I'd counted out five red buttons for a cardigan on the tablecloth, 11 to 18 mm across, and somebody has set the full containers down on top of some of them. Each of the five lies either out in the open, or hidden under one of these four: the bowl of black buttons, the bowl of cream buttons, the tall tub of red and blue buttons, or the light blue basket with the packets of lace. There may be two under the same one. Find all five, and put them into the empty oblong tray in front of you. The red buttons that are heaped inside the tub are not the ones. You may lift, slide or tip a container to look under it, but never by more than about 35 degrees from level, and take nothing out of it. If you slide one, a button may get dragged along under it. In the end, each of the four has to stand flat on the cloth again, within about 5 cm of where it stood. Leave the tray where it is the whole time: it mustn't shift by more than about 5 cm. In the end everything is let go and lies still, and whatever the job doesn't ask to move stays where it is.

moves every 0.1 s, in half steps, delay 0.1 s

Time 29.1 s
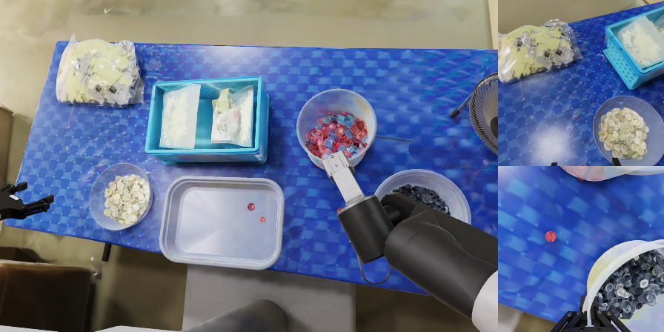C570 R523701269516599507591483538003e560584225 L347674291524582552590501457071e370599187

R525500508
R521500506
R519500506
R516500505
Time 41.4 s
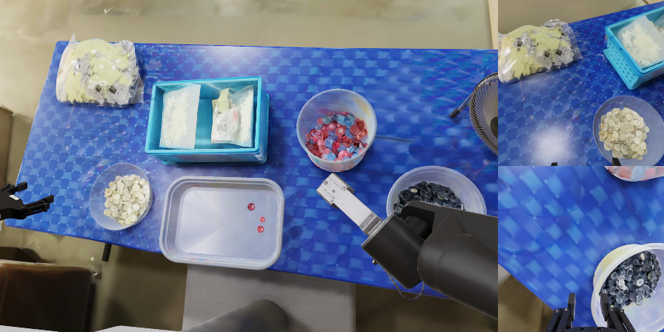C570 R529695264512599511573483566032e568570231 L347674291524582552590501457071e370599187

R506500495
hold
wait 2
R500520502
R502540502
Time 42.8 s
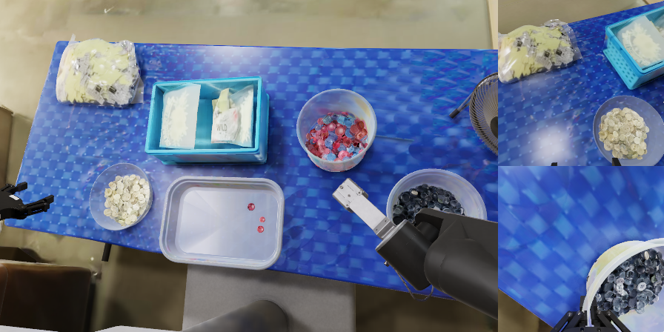C570 R533705264513598512574483565003e565574232 L347674291524582552590501457071e370599187

hold
hold
R494490497500494498498
R484478495500490498498
R457474492500482500498
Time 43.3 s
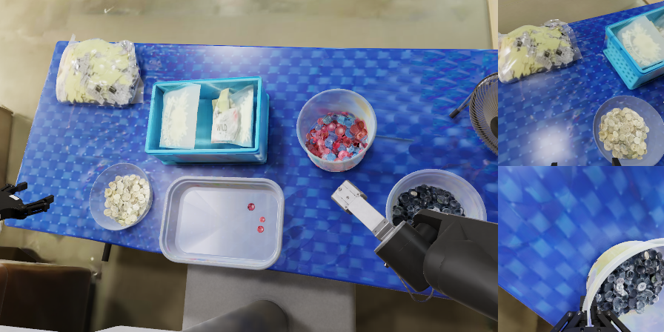C570 R531703263513598512572483568003e565574232 L347674291524582552590501457071e370599187

R439476491500478502498
R449484490500484502498
R447492493500484500498
R439498489500478500498
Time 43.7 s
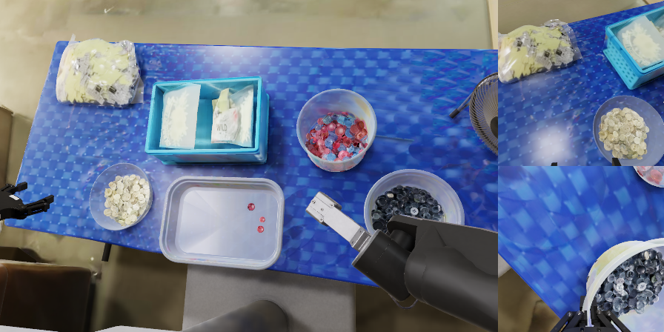C570 R523700261512598513563483575003e565574233 L347674291524582552590501457071e370599187

R419498487500474502498
R445498491500484502498
R445506491500488502498
R439514487500486500498
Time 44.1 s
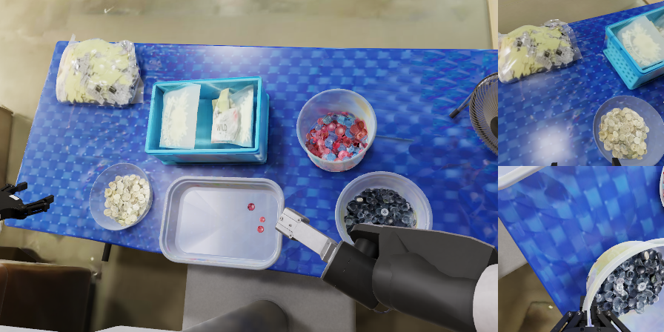C570 R510700259510598515552482584003e560580236 L347674291524582552590501457071e370599187

R441512487500486502498
R463514491500494500498
R477518494
R482516496
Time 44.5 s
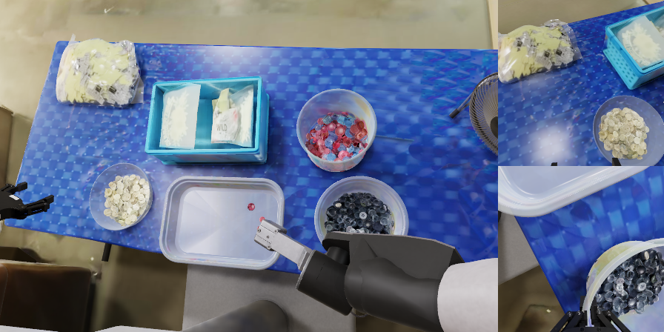C570 R502703256509599515547483586003e556584238 L347674291524582552590501457071e370599187

R488512501
R496508504502500500530
R498504504502500500530
R498496500500500500522
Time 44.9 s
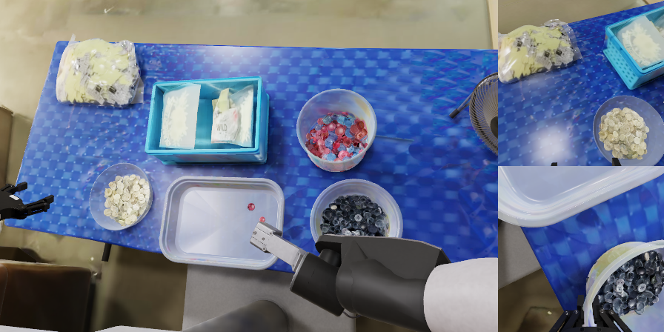C570 R500705256509598515547482586027e554586238 L347674291524582552590501457071e370599187

R498488498500500500505
R496460496
R495434494
R494454499
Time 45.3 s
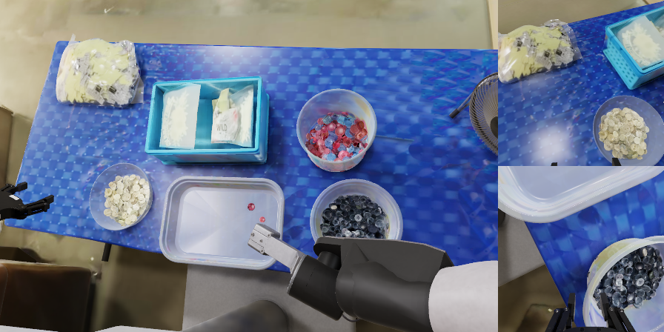C570 R500698254509598515547483587031e556585237 L347674291524582552590501457071e370599187

R496484502
R500496502
R500498502
hold
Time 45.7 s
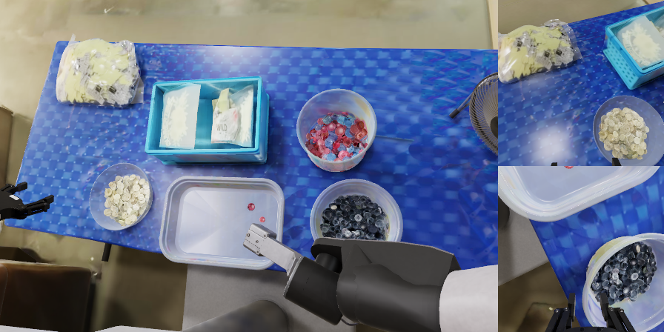C570 R499696255509598515547483586031e557582237 L347674291524582552590501457071e370599187

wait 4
R495476537498502502500
R492454571494504505500
R488454591
R489464583500504502500
R490472569498504502500e490476547
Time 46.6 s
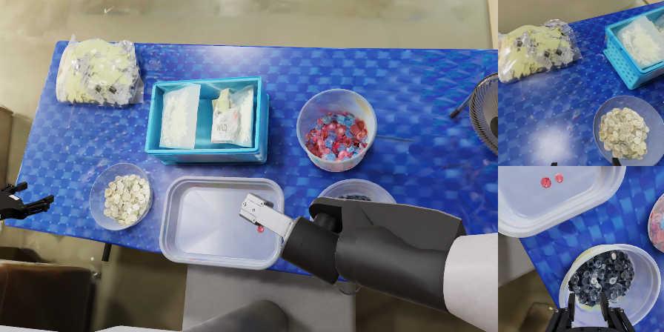C570 R498689266507599511549487586031e558579241 L347674291524582552590501457071e370599187

R490474573498502504500e489472551
R491474577498500502500
R493474575500502500500
R488476573498504502500
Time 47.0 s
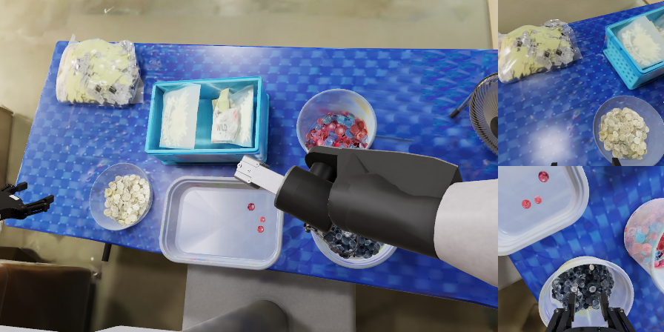C570 R496684281506599508552490585031e555574251 L347674291524582552590501457071e370599187

R490480571e478468550
R492482569500502502500e479466552
R496486549
R497496538500502500500
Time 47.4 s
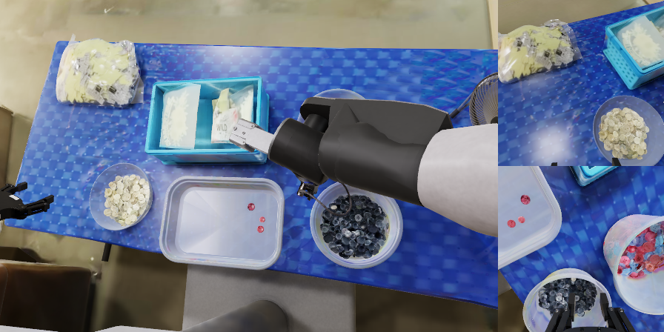C570 R495680293504600507554492584031e551570259 L347674291524582552590501457071e370599187

R495504529
R497504530498500500500e481480530
R496502524e481478530
R500500526500500500500
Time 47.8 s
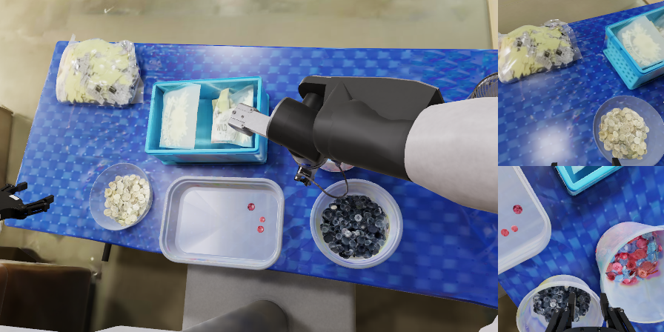C570 R494681298504600505554494584031e548568263 L347674291524582552590501457071e370599187

R498502518
R499502512
R499502510
R497502512e486482519
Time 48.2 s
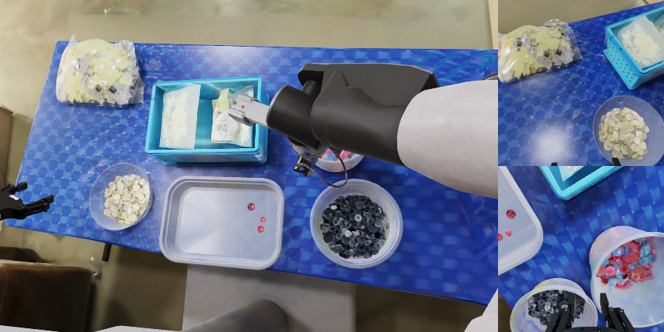C570 R494681301503600505555494583031e546566265 L347674291524582552590501457071e370599187

R497502512e484480522
R501498516
R501500506
hold
